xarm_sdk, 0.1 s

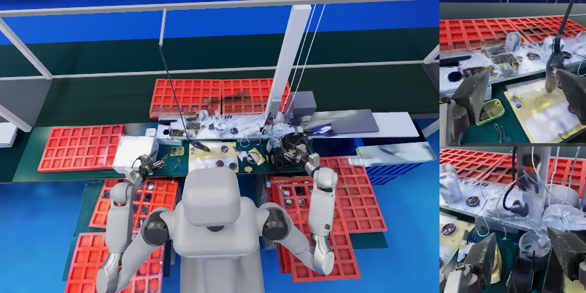R 434 -392 405, 81 37 -46, 43 -90 3, 55. L 409 283 441, 83 -47 -29, -45 -88 13, 66. Camera -148 -28 1544, 46 0 -89, -3 -100 -2
right.set_servo_cartesian([434.3, -392.0, 405.0, 176.8, -62.7, 28.2])
right.set_gripper_position(532)
left.set_servo_cartesian([408.9, 283.0, 441.0, 156.8, -71.3, -5.0])
left.set_gripper_position(640)

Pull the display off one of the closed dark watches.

right.set_servo_cartesian([431.3, -365.7, 384.0, 175.6, -56.7, 31.6])
right.set_gripper_position(531)
left.set_servo_cartesian([405.3, 277.1, 435.4, 152.9, -69.8, -4.0])
left.set_gripper_position(634)
